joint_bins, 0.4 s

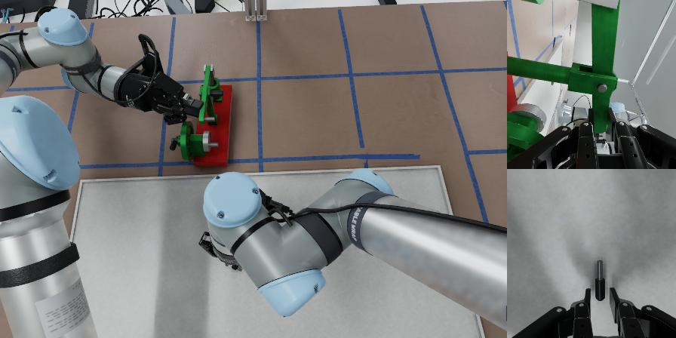R joints 127 -71 117 -135 -85 59, 306 57 34, -10 6 -99, -39 -92 -2, 26. L joints -80 -146 -61 -159 34 84, 601 125 155, -38 -92 7, 20 -1 98, 20. Camera 176 -4 792, 41 2 -91, -2 -100 -4

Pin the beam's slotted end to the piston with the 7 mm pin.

128 129 129 126 128 128 77 128 128 128 128 128 128 1
